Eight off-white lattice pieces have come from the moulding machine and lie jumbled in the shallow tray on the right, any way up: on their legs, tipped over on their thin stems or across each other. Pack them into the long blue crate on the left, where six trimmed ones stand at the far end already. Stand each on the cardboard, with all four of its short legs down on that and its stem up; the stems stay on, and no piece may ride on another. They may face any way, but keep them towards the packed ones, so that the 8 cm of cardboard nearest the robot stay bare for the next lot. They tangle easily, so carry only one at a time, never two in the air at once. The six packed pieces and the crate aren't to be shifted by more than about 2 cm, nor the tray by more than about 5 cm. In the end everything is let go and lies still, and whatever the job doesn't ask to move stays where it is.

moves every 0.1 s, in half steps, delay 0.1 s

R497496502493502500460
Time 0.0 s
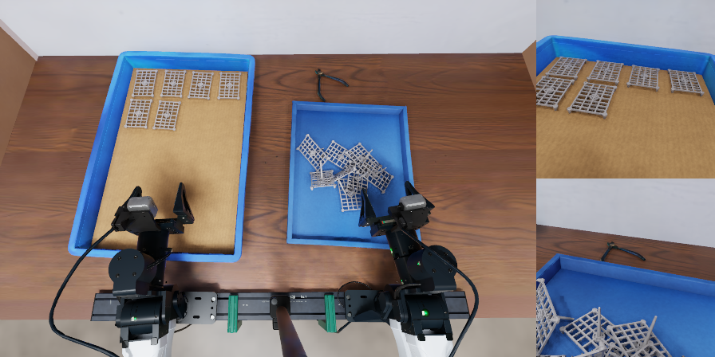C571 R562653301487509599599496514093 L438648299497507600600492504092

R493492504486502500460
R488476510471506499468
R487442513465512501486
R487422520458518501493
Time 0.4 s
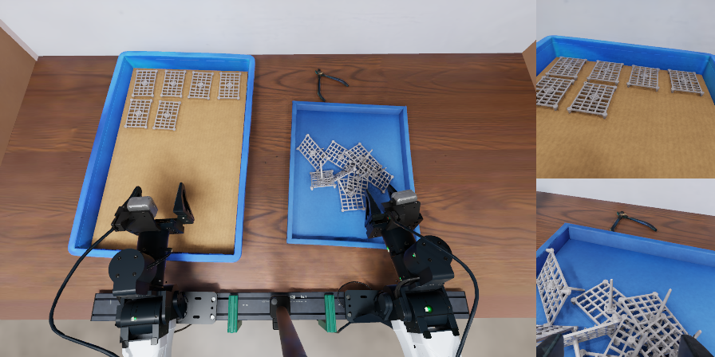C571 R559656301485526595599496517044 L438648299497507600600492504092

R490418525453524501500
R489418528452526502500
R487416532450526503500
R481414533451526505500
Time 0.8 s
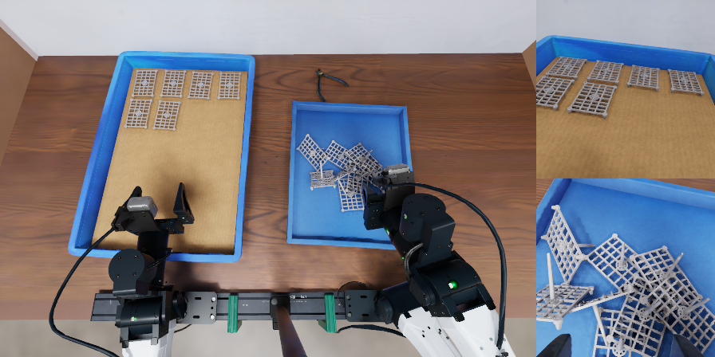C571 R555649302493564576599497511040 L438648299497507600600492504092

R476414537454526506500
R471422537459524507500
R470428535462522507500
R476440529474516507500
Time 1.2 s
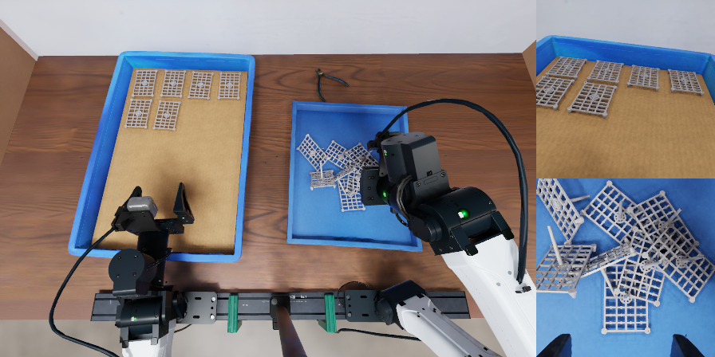C571 R552642304503588548600496501040 L438648299497507600600492504092

R475450528486512509500
R480466517496508509500
R485474514503504508500
R489480509504502507500
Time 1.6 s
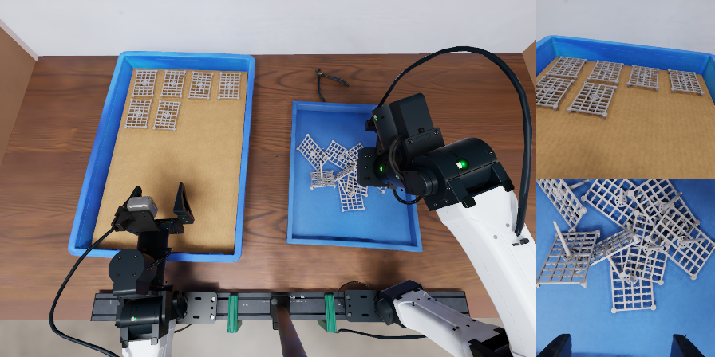C571 R551638306503591541600498497040 L438648299497507600600492504092

R489480509505502504500
R492480510505502504500
R492480510505502504500
R494486509
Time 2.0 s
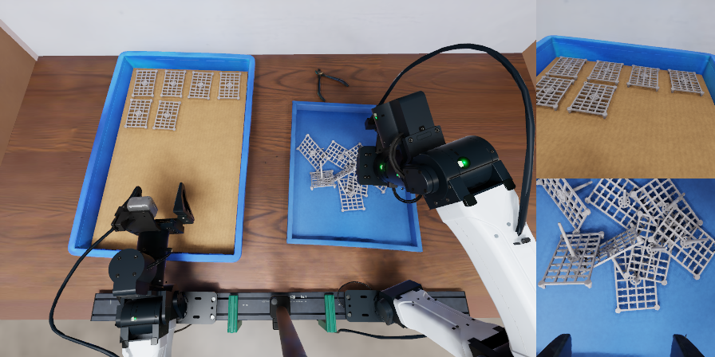C571 R550637307502591541600499496040 L438648299497507600600492504092

R496492505
R497498502
hold
hold
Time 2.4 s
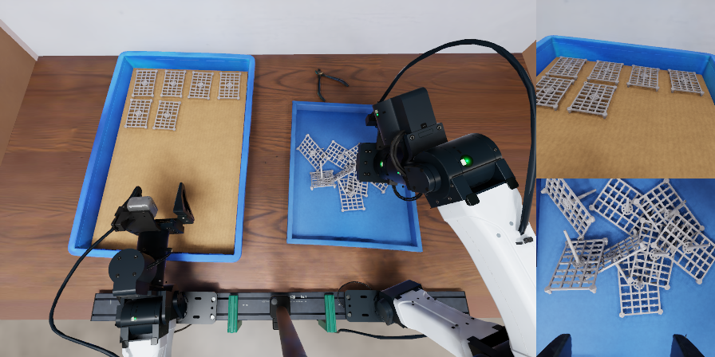C571 R549636308502591542600500496040 L438648299497507600600492504092

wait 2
R495508508496494500494
R490518514491490501494
R479544530478476502500
R471562544468466506500
R463582557458454508500
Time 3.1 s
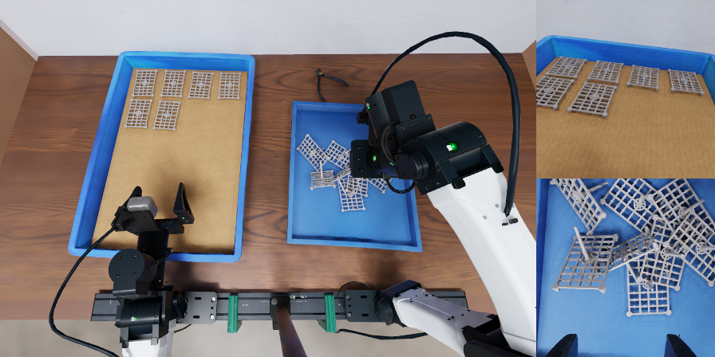C571 R545641312497594533600501504035 L438648299497507600600492504092

R458590560453448511500
R456592558454446513500
R459590555457448515500
R468578539471458514500
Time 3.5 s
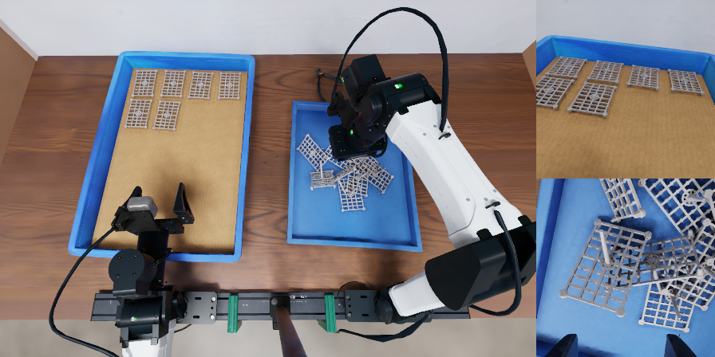C571 R538657322490599503596509526035 L438648299497507600600492504092

R475570528481468515500
R487546513490480511500
R495532508497488507500
R500516507502494506500
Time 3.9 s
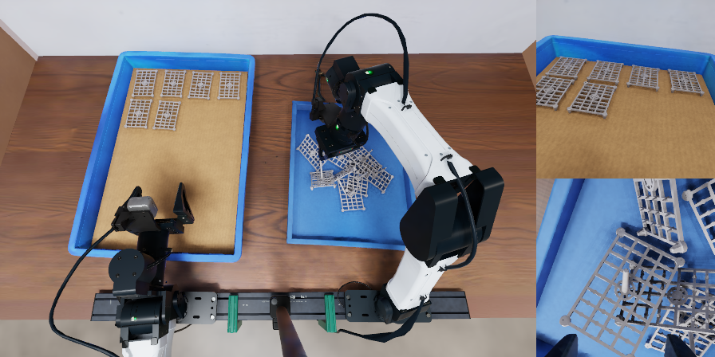C571 R534667325486599493592516536035 L438648299497507600600492504092

R504514502
R507514496
R507514496
R508514495
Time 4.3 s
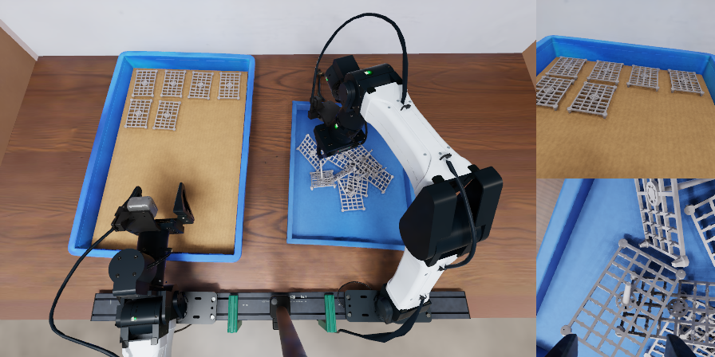C571 R534667326485599494591516537035 L438648299497507600600492504092

R508514495
R508512495
R508508497
R504504500
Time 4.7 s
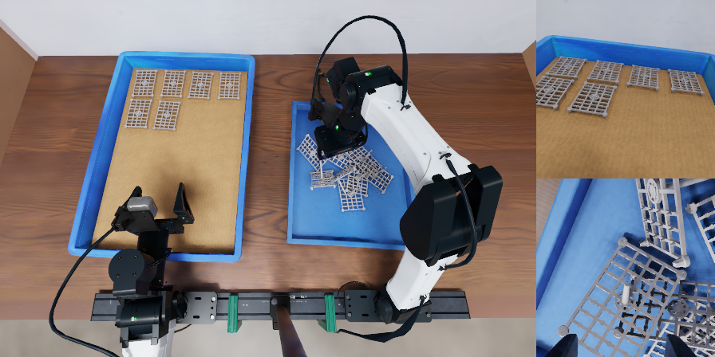C571 R534668325484599493591517538035 L438648299497507600600492504092

R503504498
hold
hold
hold
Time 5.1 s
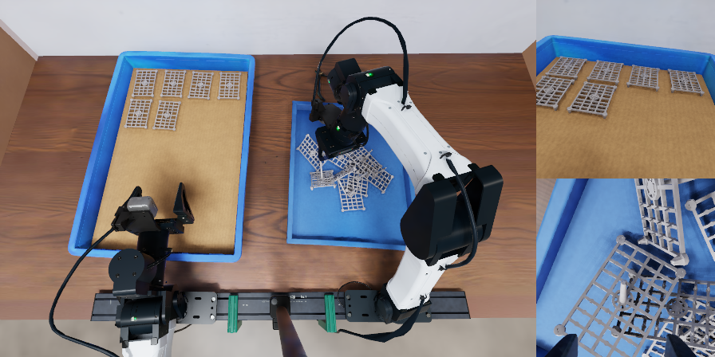C571 R535668325484598492591518538035 L438648299497507600600492504092

hold
R497522483493500497500
R495544465487498494500
R491556468488498496500
R488556481493498497500
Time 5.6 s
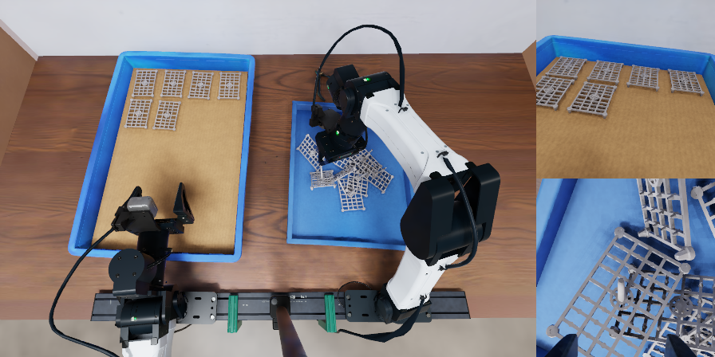C571 R535674322485598488591518537035 L438648299497507600600492504092

R486552492499500498500
R485550495
R486538500502502499500
R484528505503502501500
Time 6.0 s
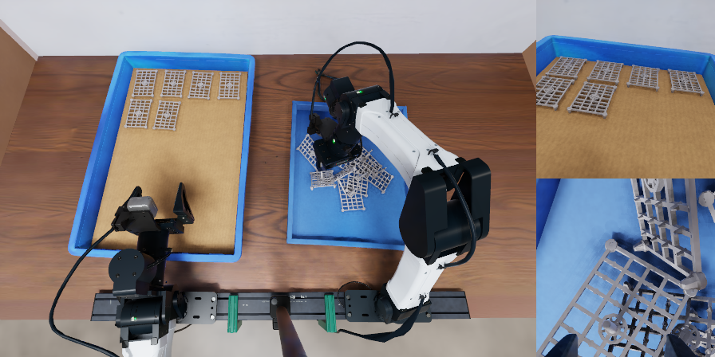C571 R535681323485598490591518537035 L438648299497507600600492504092

R484516505502500499500
R483510503502500499500
R486508500
R487504499
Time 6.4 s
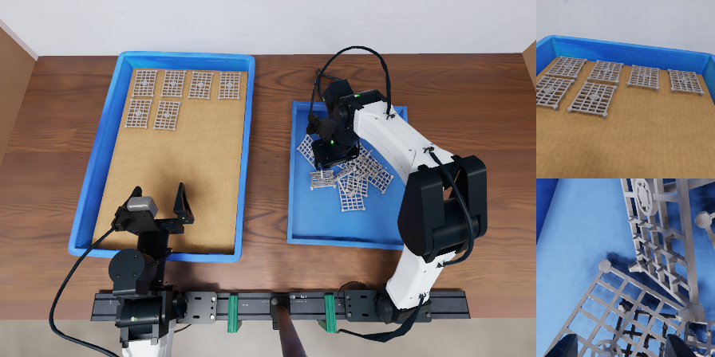C571 R534683324484598493591517537035 L438648299497507600600492504092

R489504493
R487504494
R487504494
R491504496
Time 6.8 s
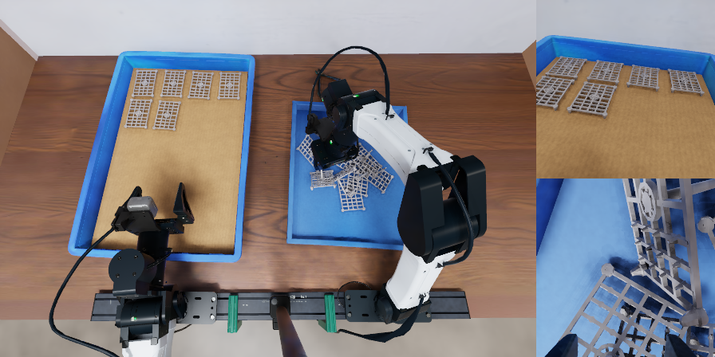C571 R533683324484598493591517537035 L438648299497507600600491504092

R496504498499500498465
R500502500499500498465
R500500500500500500488
R501500502
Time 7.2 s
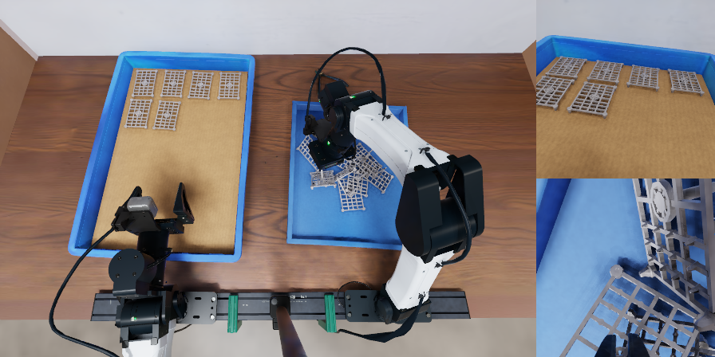C571 R533683324484598492591517537003 L438648299497507600600491504092

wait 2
R501498502
R501494502
R501484502
R501474502
R500466504
R498458511
R497460514507500500497
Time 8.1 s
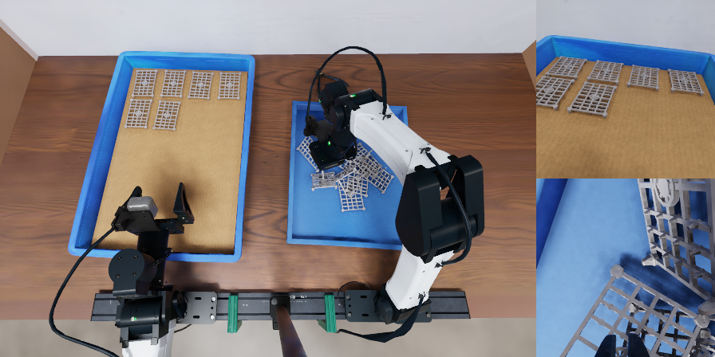C571 R533682322485598490591518537003 L438648299497507600600491504092

R497462514508500502497
R497468514508500502497
R498470511508500502497
R498472511508500502497
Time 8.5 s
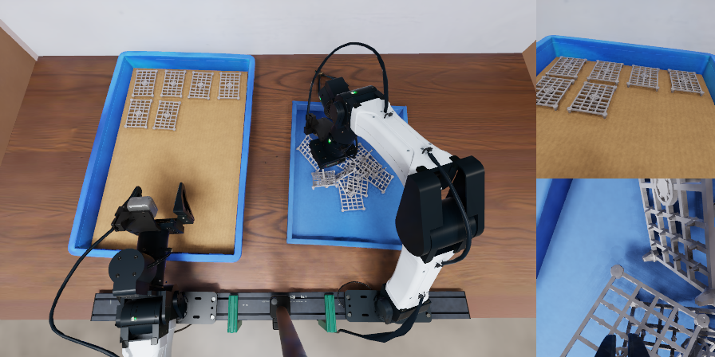C571 R533681323485598490591518537003 L438648299497507600600491504092

R498472511508500502497
R498472511507500500497
R498472511507500500497
R498474511508500502497
R497480507
R499484503
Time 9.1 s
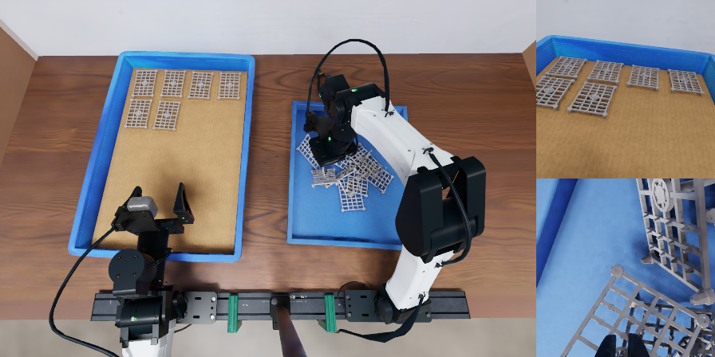C571 R533679324485599491591517537003 L438649299497507600600491504092

R499486503
R499492503
hold
hold
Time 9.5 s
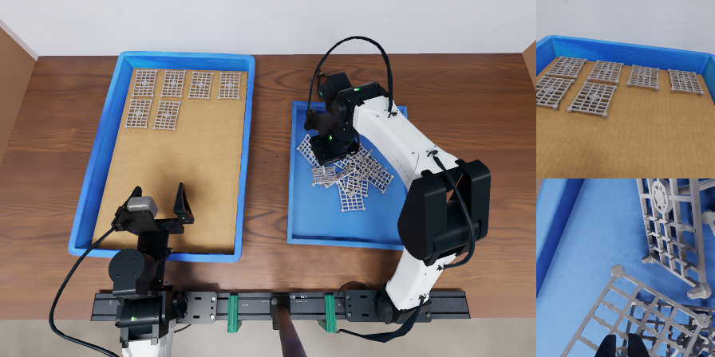C571 R533677324485599493591517537003 L438649299497507600600491504092

hold
R500494500
R500488500
R500466500
R501446502
R489426509506500501497
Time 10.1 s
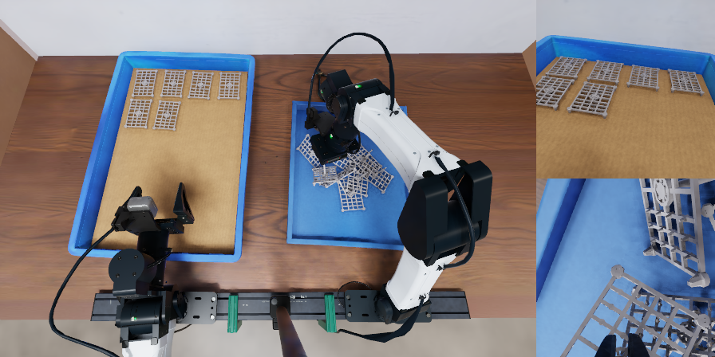C571 R533674324485599492591517537003 L438649299497507600600491504092

R480414517509500504497
R447424536519500504497
R421442550528500506497
R390472562536502508497
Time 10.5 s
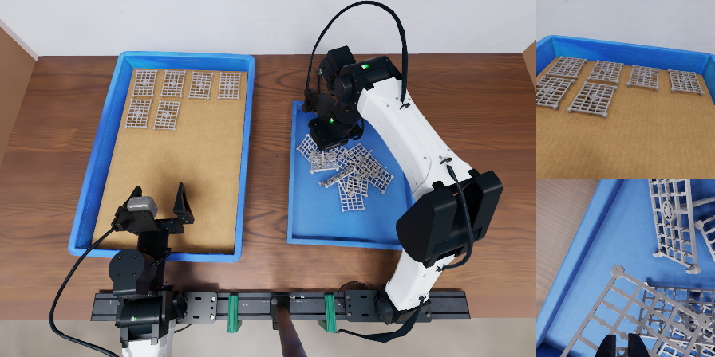C571 R525657329482598503590515540003 L438649299497507600600491504092

R375500575539504509497
R368518579536506505497
R370528582534508505497
R372532586535510504497
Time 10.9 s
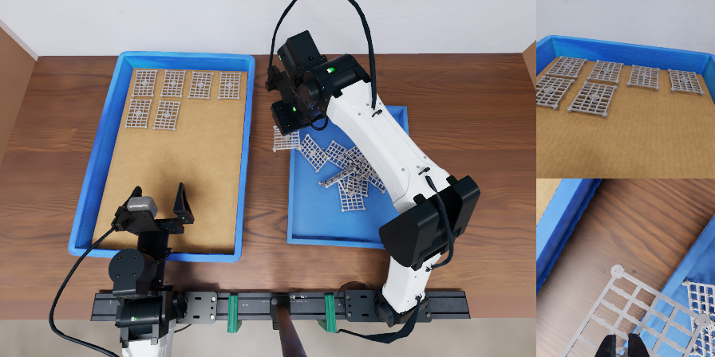C571 R501651342472591530588511546003 L438649299497507600600491504092

R373532587537510503497
R378534587539510501497
R382540587539510501497
R407556573529510498497
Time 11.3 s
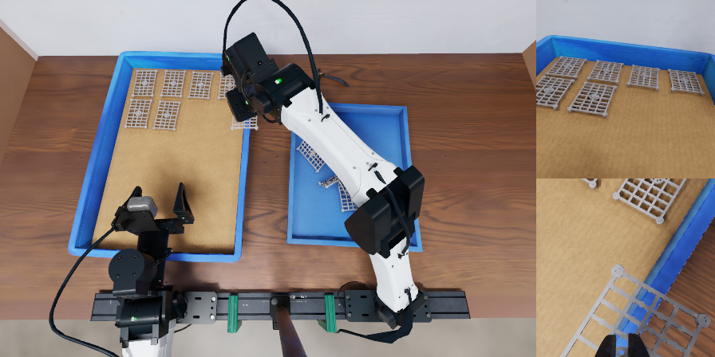C571 R477649356466578553588506548003 L438649299497507600600491504092

R428568562521510496497
R462572545511510495497
R483570532504508495497
R497558518498506494497
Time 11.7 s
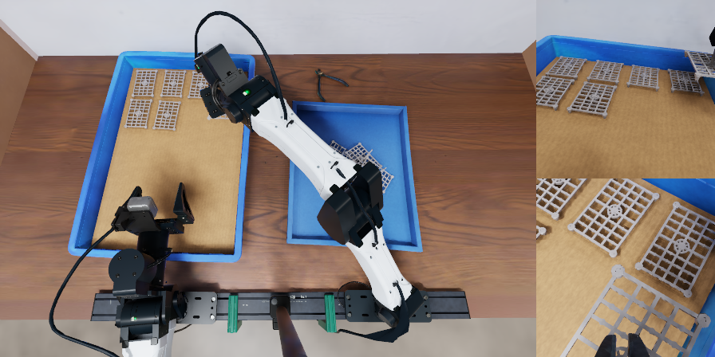C571 R467653362467572561589502546003 L438649299497507600600491504092

R500550514498504494497
R499548513497504495497
R498548511497502495497
R499548510497502495497
